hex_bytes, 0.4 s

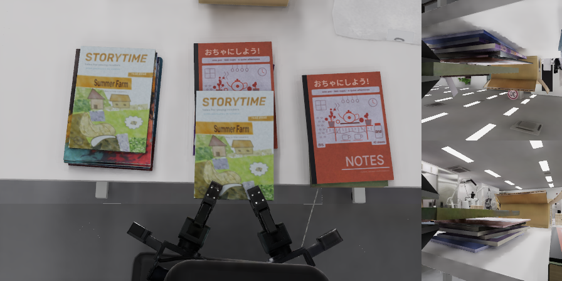R 93 1090 126, -40 0 92, 1 100 1, 31. L 8 1090 136, 42 0 91, 0 -100 0, 12. Camera 1152, 0 98 22, 100 0 0

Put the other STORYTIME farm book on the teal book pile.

95A7F96527B580780EA808928267D67F37FA7F8FFF
